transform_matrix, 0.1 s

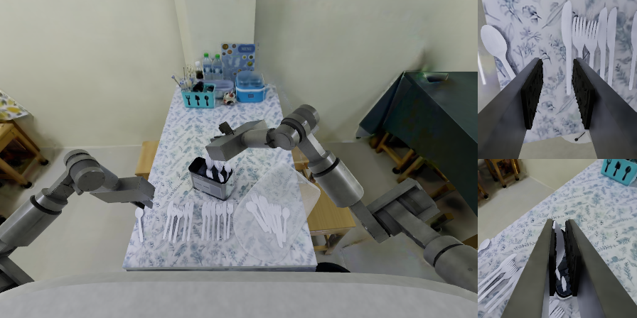R 597 79 342, 57 57 -59, 69 -73 -3, 6. L 476 338 132, 15 -20 -97, -3 -98 20, 24. Base. Head 0 49. Camera 61 2 868, 66 0 -76, 0 -100 0
right matrix: 0.451 0.686 0.571 0.597 0.387 -0.727 0.568 0.079 0.804 -0.035 -0.593 0.342; gripper: 0.006
left matrix: 0.988 -0.034 0.153 0.476 -0.002 -0.979 -0.203 0.338 0.157 0.200 -0.967 0.132; gripper: 0.024
base: 0.000 0.000 0.000
head: 0.000 0.849

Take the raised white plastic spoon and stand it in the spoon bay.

right matrix: 0.395 0.705 0.589 0.599 0.427 -0.709 0.561 0.068 0.813 0.030 -0.581 0.335; gripper: 0.003
left matrix: 0.980 0.189 0.070 0.461 0.194 -0.977 -0.083 0.368 0.053 0.095 -0.994 0.105
base: 0.000 0.000 -0.001
head: 0.000 0.847
